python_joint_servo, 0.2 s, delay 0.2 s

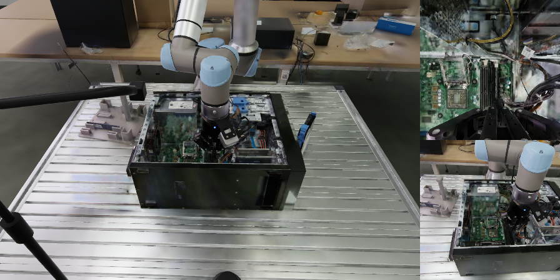R joints 77 -83 125 -134 -89 -13, 466 28 63, 0 0 -100, -2 100 0, 3. Camera 1095 35 688, -75 -2 -67, -3 100 0
arm.servo_j([1.338, -1.454, 2.181, -2.331, -1.557, -0.231])
arm.gripper.move(0.003)

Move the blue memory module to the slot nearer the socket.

arm.servo_j([1.305, -1.512, 2.240, -2.412, -1.532, -0.262])
arm.gripper.move(0.000)
